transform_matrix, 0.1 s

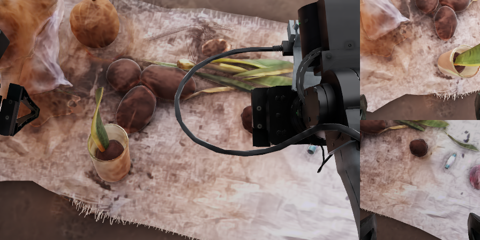R 261 -158 279, 46 8 -88, 20 -98 1, 85. L 257 252 212, 49 -27 -83, -20 -96 20, 98. Camera -100 -69 841, 51 9 -86, 17 -99 0
right matrix: 0.866 0.195 0.461 0.261 0.177 -0.981 0.082 -0.158 0.468 0.010 -0.884 0.279; gripper: 0.085
left matrix: 0.852 -0.195 0.486 0.257 -0.068 -0.961 -0.268 0.252 0.519 0.196 -0.832 0.212; gripper: 0.098

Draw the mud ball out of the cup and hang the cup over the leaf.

right matrix: 0.820 0.197 0.537 0.260 0.155 -0.980 0.124 -0.088 0.550 -0.019 -0.835 0.271; gripper: 0.068
left matrix: 0.660 -0.455 0.598 0.257 -0.141 -0.857 -0.496 0.225 0.738 0.243 -0.629 0.177
